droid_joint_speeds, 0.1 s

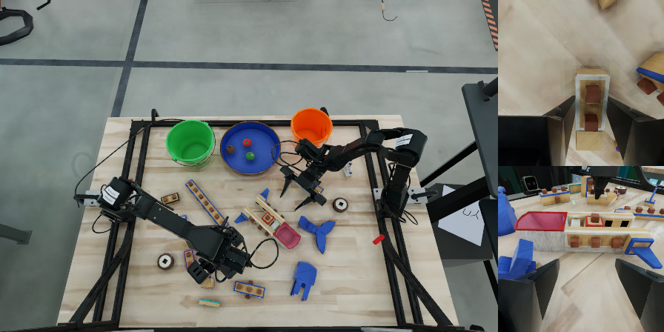R joints -30 106 36 6 -62 -62, 27 -121 46, -64 64 -42, 70 71 3, 62. L joints -24 116 80 -53 0 21, -154 122 31, 0 0 -100, -70 71 0, 31. Camera -297 9 1021, 43 1 -90, -1 -100 -2

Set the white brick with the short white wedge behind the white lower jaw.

[0.00, 0.00, 0.00, 0.00, 0.00, 0.00, 0.22, 0.01, -0.03, -0.04, 0.05, 0.00, 0.04, 0.81]
